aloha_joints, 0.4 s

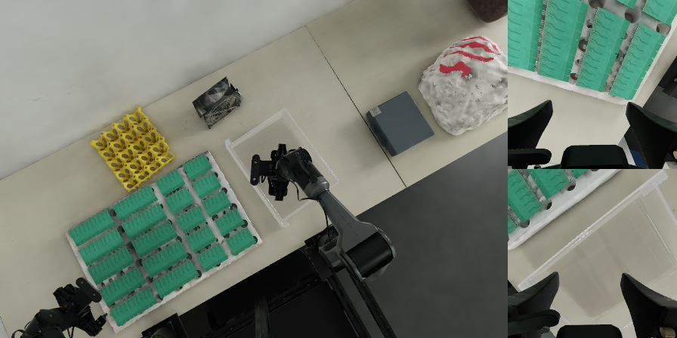R joints 5 87 -57 11 60 -58, 276 -243 142, 7 14 -99, 84 -55 -2, 82. L joints 29 84 -49 1 60 100, 204 411 127, -1 2 -100, -94 -33 1, 98. Camera 194 -121 1111, 13 -8 -99, -48 -88 0
[0.511, 1.464, -0.852, 0.015, 1.053, 1.738, 1.00, 0.080, 1.514, -0.997, 0.187, 1.045, -1.010, 0.83]

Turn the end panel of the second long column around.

[0.512, 1.462, -0.853, -0.002, 1.068, 1.742, 1.00, 0.080, 1.514, -0.997, 0.187, 1.045, -1.010, 0.83]
